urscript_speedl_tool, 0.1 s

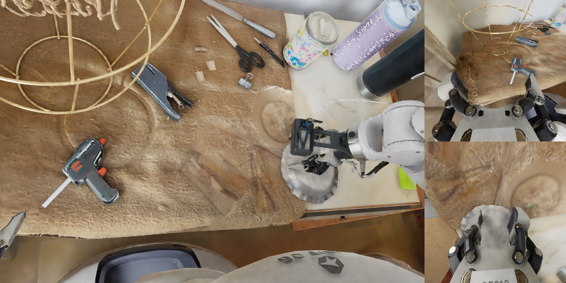R 410 693 237, -42 90 6, 14 0 99, 56. L -161 565 88, 18 27 95, 98 -1 -19, 126. Camera 719, 28 90 33, 95 -30 0

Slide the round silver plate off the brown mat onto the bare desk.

speedl(in_tool([0.025, 0.021, 0.046, 0.00, 0.00, 0.00]), a=5) # right
rq_move(144) # right
speedl(in_tool([0.000, 0.000, 0.000, 0.00, 0.00, 0.00]), a=5) # left
rq_move(0) # left
